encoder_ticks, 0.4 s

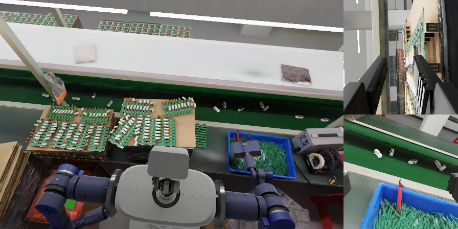R joints -124 64 114 -144 27 45 -8, 452 -426 251, 93 1 -36, 12 -95 28, 82. L joints 109 84 -23 -112 93 42 16, 284 51 310, 92 -39 -3, -2 3 -100, 21. Camera -119 -12 1367, 52 3 -85, 10 -99 3
633,2782,3350,410,2357,2555,1960,82,3286,3008,1787,778,3106,2527,2228,21

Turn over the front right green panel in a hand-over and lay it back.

633,2782,3350,410,2357,2555,1960,82,3269,3013,1781,810,3110,2529,2195,20
